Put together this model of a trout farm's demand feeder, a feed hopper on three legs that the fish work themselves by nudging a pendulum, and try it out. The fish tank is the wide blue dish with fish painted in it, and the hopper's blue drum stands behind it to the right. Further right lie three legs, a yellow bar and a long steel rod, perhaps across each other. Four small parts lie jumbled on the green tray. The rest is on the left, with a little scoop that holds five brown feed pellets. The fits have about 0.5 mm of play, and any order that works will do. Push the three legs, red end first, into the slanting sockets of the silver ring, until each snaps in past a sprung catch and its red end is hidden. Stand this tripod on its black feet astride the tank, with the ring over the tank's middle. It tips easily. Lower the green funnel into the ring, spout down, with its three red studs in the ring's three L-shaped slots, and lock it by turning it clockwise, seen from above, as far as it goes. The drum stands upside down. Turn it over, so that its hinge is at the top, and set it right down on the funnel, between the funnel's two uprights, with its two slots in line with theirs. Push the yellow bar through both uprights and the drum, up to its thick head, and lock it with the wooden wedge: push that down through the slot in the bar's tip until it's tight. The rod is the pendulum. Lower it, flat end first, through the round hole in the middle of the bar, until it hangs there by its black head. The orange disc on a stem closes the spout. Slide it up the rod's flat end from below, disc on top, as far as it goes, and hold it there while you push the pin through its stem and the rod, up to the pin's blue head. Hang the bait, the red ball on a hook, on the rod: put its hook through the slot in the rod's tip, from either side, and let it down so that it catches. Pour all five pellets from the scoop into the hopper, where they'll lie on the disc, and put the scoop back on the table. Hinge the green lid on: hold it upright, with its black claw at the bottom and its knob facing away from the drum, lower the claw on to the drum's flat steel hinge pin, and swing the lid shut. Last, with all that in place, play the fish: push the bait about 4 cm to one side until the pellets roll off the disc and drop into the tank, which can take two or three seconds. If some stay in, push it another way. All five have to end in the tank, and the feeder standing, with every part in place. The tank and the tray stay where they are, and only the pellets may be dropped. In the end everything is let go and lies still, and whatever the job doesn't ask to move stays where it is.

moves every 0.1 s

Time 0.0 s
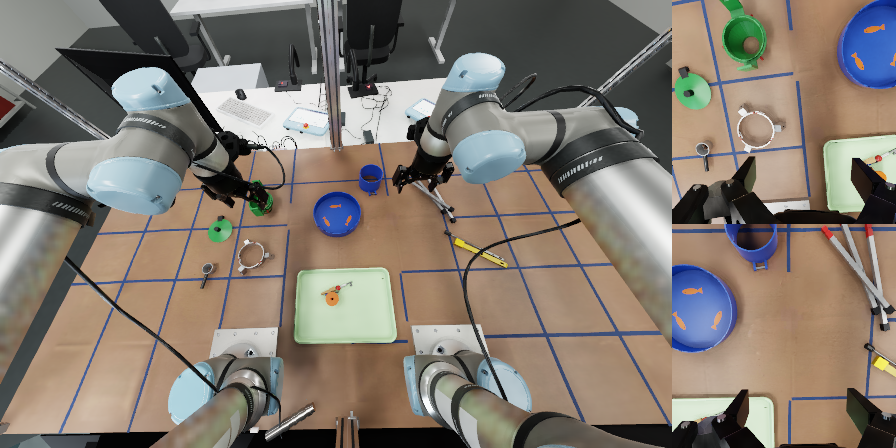C567 R551630329502600498600498502088 L429621313498600498600502491087

R503505505500499500460 L497507500500498500460
R507510510500499500460 L495514500500496500460
R517524524499496499460 L487535500499489499460
R526537536499494499490 L479552499499483499490
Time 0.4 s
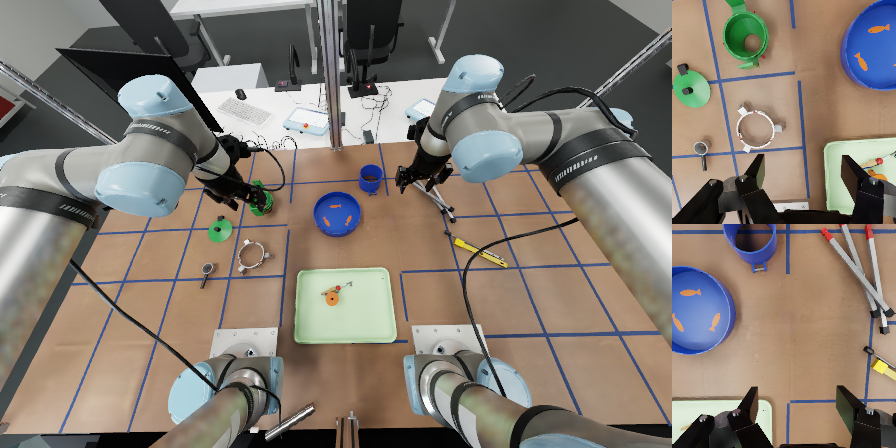C567 R552633332502600498600498504065 L427625313498600498600502495065

R536553550499490498460 L471574497499474499460
R545565560499487498475 L464591496499466499472
R550573567500483498485 L459602494500457500483
R553579571500480498485 L457609493501450500483
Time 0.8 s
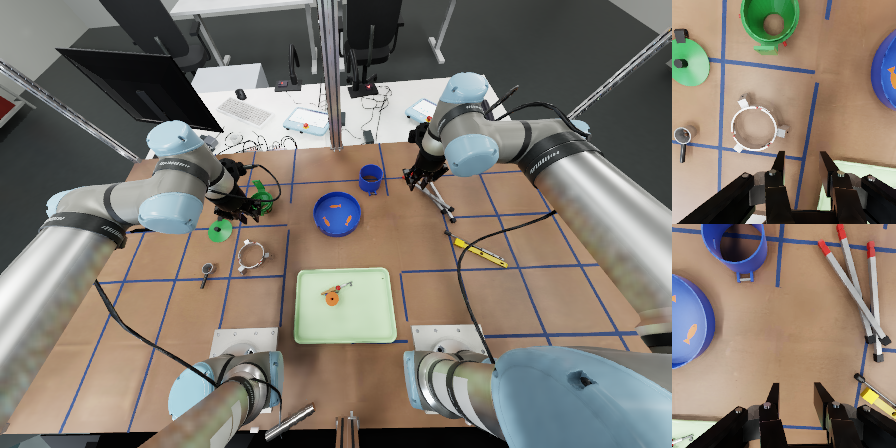C567 R560645343503600497599497512034 L421642313500600497599501516034

R555582573501475497500 L457612493501445500495
R555584574502472497500 L457613492502442501500
R554585575503468496500 L463601493503446501500
R552585575503465496500 L468590494503451501500
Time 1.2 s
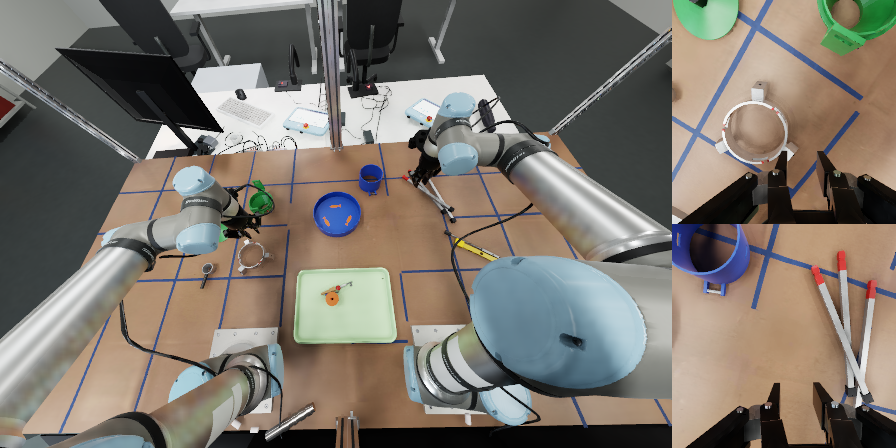C567 R574667363506600499593494535032 L409671311500600498578501562029

R548579571503464496500 L477566496502464501500
R543574567503465496500 L484546497502475500500
R534558554503471496500 L490527498501485500500
R525545542502477497500 L495515499501491500500
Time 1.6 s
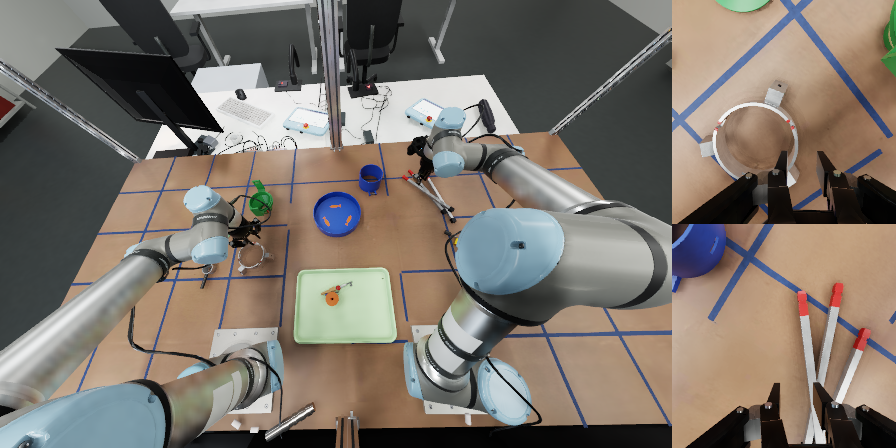C567 R584685379509600504579490560032 L405684310500600500561500580029

R516529527501485498500 L497508499500495500500
R510517516501491499500 L499504500
R506509509501495499500
R503504505
